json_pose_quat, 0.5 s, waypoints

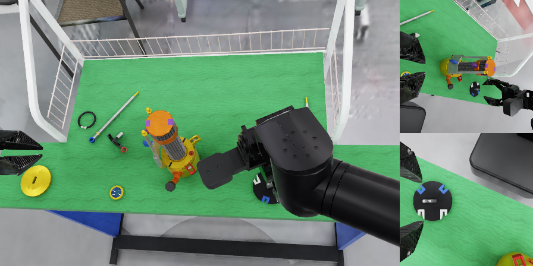R 392 -195 76, 0 1 -100, 89 45 0, 61. L 365 230 263, 26 -73 -64, -94 -33 0, 15. Camera 160 -200 874, 38 19 -91, 10 -98 -16
{"right": {"position": [0.392, -0.195, 0.076], "rotation": [0.002, -0.523, -0.852, -0.004], "gripper": 0.061}, "left": {"position": [0.365, 0.230, 0.263], "rotation": [0.246, 0.739, -0.522, 0.346], "gripper": 0.015}}

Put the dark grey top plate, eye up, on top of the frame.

{"right": {"position": [0.392, -0.196, 0.054], "gripper": 0.018}, "left": {"position": [0.365, 0.230, 0.262], "rotation": [0.248, 0.737, -0.525, 0.346], "gripper": 0.016}}
